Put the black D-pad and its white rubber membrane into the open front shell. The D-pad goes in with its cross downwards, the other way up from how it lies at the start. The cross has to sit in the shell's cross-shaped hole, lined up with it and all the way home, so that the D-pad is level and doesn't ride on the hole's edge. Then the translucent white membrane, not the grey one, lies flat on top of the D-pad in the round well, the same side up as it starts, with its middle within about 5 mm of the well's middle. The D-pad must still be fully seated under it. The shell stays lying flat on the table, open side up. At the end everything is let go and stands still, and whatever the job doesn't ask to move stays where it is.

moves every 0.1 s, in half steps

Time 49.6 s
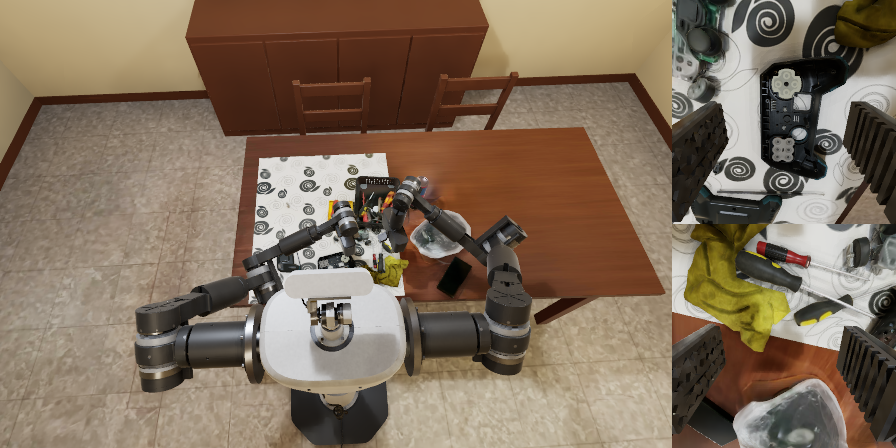C561 R546815399501600500476500597060e619776371 L502820400504600499528498404060e428781366

L500496500e496490509
L500496500e496490509
L499494503
Re508484507 L499496503
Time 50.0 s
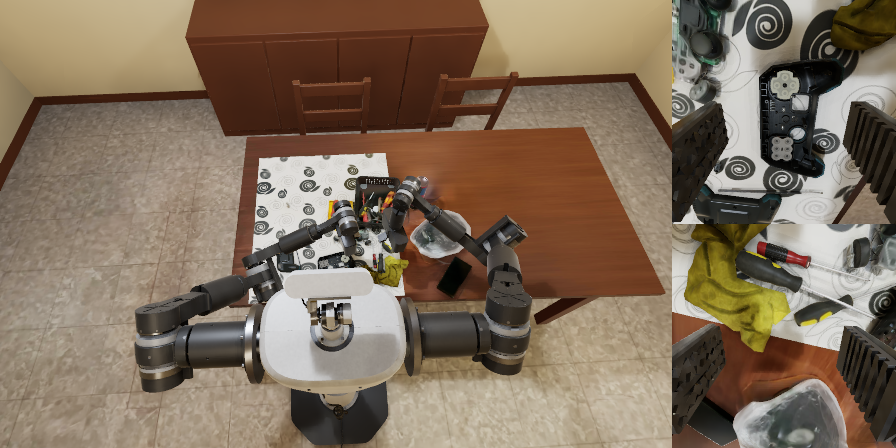C561 R545815399500600499476501597060e619775371 L503819400504600500528498404060e427779367

Re508486507
hold
hold
hold
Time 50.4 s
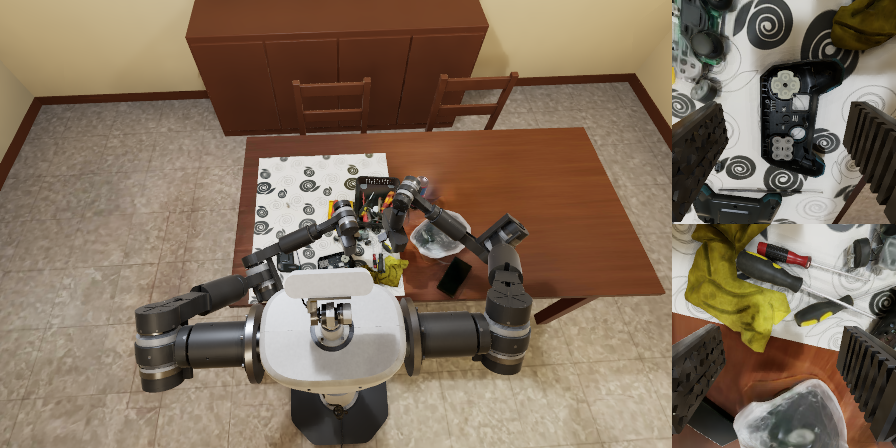C561 R545815399500600500476501597060e620774372 L503819400504600500528498404060e427779367

hold
hold
hold
hold
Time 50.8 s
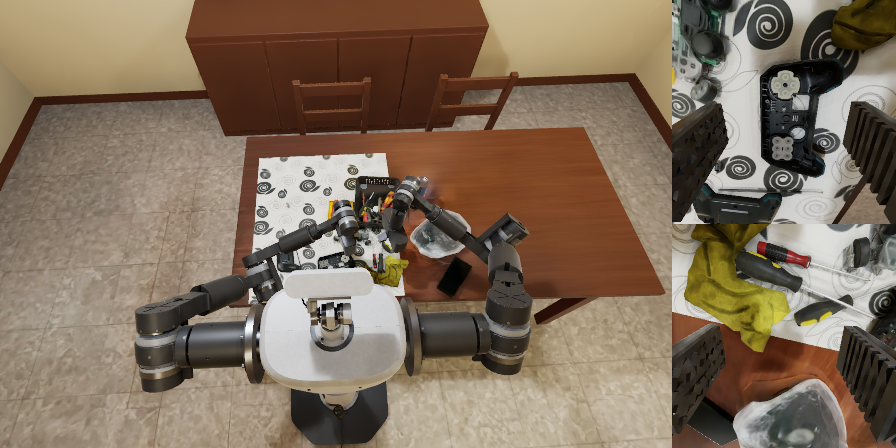C561 R546815399500600500476500597060e620774372 L503819400504600500528498404060e427779367

hold
hold
hold
hold
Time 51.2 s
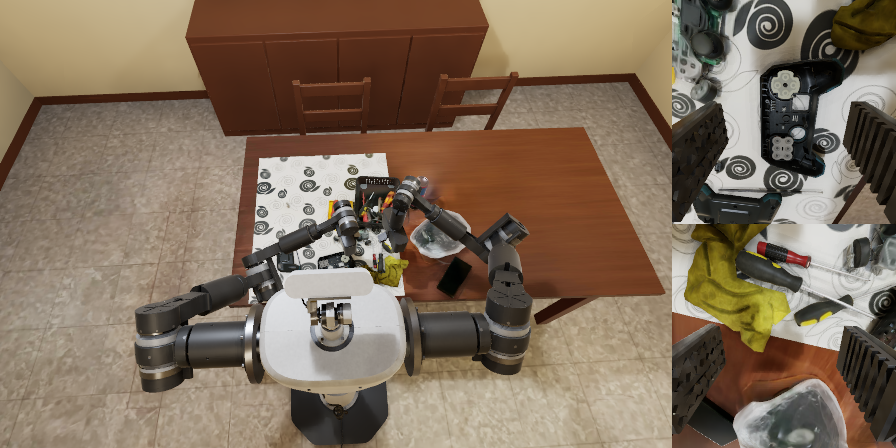C561 R546815399500600500476500597060e620774372 L503819400504600500528498404060e427779367

hold
hold
hold
